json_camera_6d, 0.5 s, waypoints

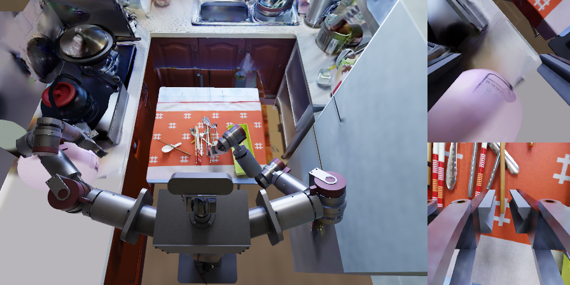R 11 62 1321, -9 16 98, 97 -19 12, 17. L -519 20 1068, -3 23 97, 72 68 -14, 82. Camera 1222, 1 -49 -87
{"right": {"position": [0.011, 0.062, 1.321], "rotation": [-0.206, -0.969, 0.139, 0.974, -0.190, 0.121], "gripper": 0.017}, "left": {"position": [-0.519, 0.020, 1.068], "rotation": [0.694, -0.696, 0.182, 0.719, 0.680, -0.140], "gripper": 0.082}}

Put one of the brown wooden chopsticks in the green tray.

{"right": {"position": [0.011, 0.067, 1.333], "rotation": [-0.216, -0.965, 0.148, 0.973, -0.200, 0.117], "gripper": 0.000}, "left": {"position": [-0.519, 0.020, 1.068], "rotation": [0.694, -0.696, 0.182, 0.719, 0.680, -0.140], "gripper": 0.082}}
